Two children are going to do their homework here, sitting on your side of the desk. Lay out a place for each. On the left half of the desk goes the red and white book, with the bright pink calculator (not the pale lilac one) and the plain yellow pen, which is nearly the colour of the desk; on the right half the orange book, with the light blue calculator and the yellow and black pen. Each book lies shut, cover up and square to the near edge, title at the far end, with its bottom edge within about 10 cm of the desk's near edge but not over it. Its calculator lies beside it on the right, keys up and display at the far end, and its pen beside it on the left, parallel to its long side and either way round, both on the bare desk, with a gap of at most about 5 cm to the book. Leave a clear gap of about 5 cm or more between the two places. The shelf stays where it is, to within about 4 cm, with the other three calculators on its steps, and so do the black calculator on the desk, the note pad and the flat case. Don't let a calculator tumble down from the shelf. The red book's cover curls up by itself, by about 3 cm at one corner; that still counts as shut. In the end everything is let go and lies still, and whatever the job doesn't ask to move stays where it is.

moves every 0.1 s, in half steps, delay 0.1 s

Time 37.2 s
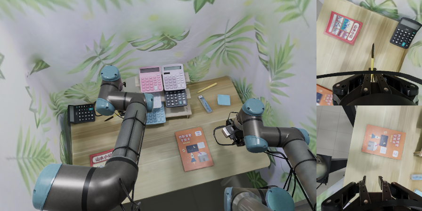C559 R589771362500600500459499591042 L453760394499600500437500577010

L524442456500474500490
L513466473500486500490
L508482486500492500490
L503492492
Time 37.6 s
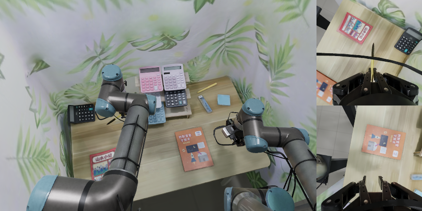C559 R589771362500600500459499591042 L455755390499600500431500572010

L502496495
L501498497
L501498497
hold
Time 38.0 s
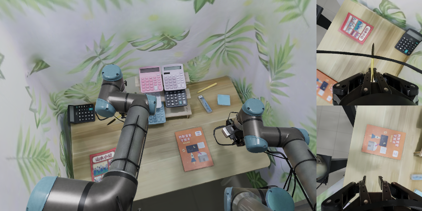C559 R589771362500600500459499591042 L455754389499600500430500571010

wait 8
L504502500
L513506499500496500490
L525516499500490500490
L542526499500482500490
L561536498502476499490
L578546496502468499490
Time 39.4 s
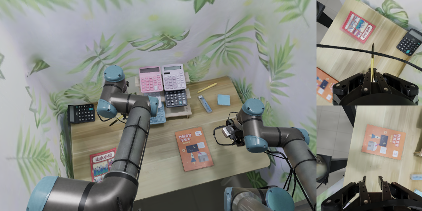C559 R589771362500600500459499591042 L459756389499600500427500568010

L595556491500462500490
L608564486500456500490
L619572480500450500490
L627578472500446500490
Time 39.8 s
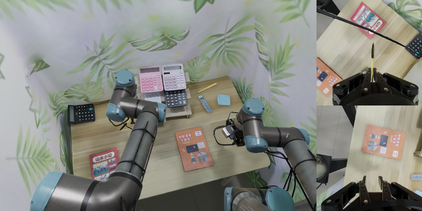C559 R589771362500600500459499591042 L470763388500600500417500555010

L632582464500444500490
L635584456500442500490
L635584450500440500490
L633584444500438500490
